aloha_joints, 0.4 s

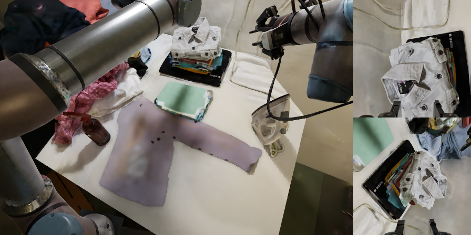R joints 89 -85 108 -157 -62 65, 637 -102 340, 62 44 -65, 53 38 76, 32. L joints 65 -67 75 -127 -86 -97, 761 152 335, 48 -14 -87, -83 25 -50, 43. Camera 71 1 764, 49 18 -85, 19 -98 -9
[1.126, -1.176, 1.308, -2.216, -1.508, -1.688, 0.50, 1.551, -1.481, 1.893, -2.738, -1.085, 1.133, 0.36]

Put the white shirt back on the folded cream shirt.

[1.125, -1.177, 1.308, -2.217, -1.508, -1.689, 0.49, 1.551, -1.481, 1.893, -2.738, -1.085, 1.133, 0.37]
